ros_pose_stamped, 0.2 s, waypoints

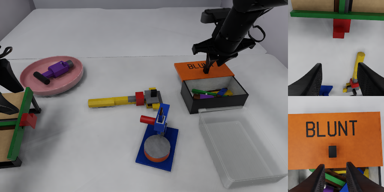R 482 -245 114, 38 2 -93, 11 -99 2, 26. L 293 231 162, 27 -22 -94, 96 12 24, 45. Camera -2 -16 427, 74 -4 -67, -5 -100 0
right_pose: {position: {x: 0.4819, y: -0.2452, z: 0.1140}, orientation: {x: 0.980, y: 0.055, z: 0.193, w: 0.000}}
right_gripper: {position: 0.0262}
left_pose: {position: {x: 0.2927, y: 0.2306, z: 0.1621}, orientation: {x: 0.664, y: 0.727, z: 0.007, w: 0.177}}
left_gripper: {position: 0.0447}

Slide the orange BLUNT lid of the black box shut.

right_pose: {position: {x: 0.4870, y: -0.2414, z: 0.1197}, orientation: {x: 0.978, y: 0.057, z: 0.203, w: -0.008}}
right_gripper: {position: 0.0270}
left_pose: {position: {x: 0.2927, y: 0.2307, z: 0.1622}, orientation: {x: 0.664, y: 0.727, z: 0.007, w: 0.177}}
left_gripper: {position: 0.0452}
